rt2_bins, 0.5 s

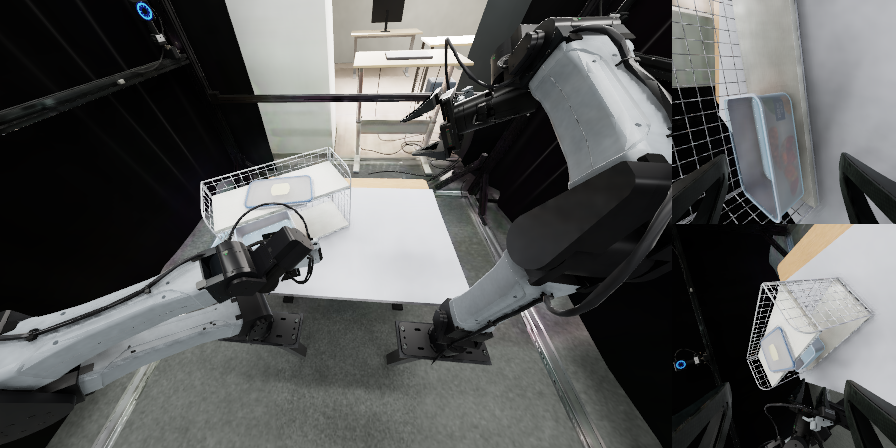R 351 -129 361, 35 77 -54, -23 -48 -84, 78. L 178 179 124, 74 11 -67, -63 -24 -74, 77. Camera -90 7 570, 63 7 -77, 8 -100 -3

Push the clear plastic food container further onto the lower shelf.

0 128 128 128 128 128 128 50 128 128 128 128 128 127 52
